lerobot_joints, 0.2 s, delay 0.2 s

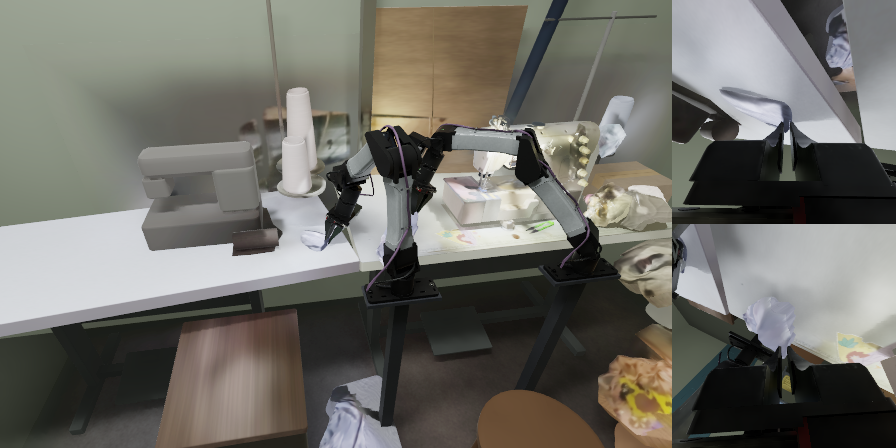R joints 51 137 131 -67 -17 37, 258 163 105, -6 40 -91, 28 -87 -40, 9. L joints 18 101 56 -37 -17 54, 258 443 21, 4 33 -94, -56 -77 -29, 9. Camera -737 562 767, 82 -12 -57, -15 -99 -1
{"right_j1.pos": 51.2, "right_j2.pos": 137.1, "right_j3.pos": 131.1, "right_j4.pos": -67.3, "right_j5.pos": -17.2, "right_j6.pos": 37.1, "right_grip.pos": 10, "left_j1.pos": 18.4, "left_j2.pos": 100.7, "left_j3.pos": 56.0, "left_j4.pos": -36.8, "left_j5.pos": -17.3, "left_j6.pos": 54.4, "left_grip.pos": 10}

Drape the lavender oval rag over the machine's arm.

{"right_j1.pos": 50.0, "right_j2.pos": 126.0, "right_j3.pos": 125.6, "right_j4.pos": -62.4, "right_j5.pos": -22.7, "right_j6.pos": 54.6, "right_grip.pos": 0, "left_j1.pos": 18.4, "left_j2.pos": 100.7, "left_j3.pos": 56.0, "left_j4.pos": -36.8, "left_j5.pos": -17.3, "left_j6.pos": 54.4, "left_grip.pos": 0}
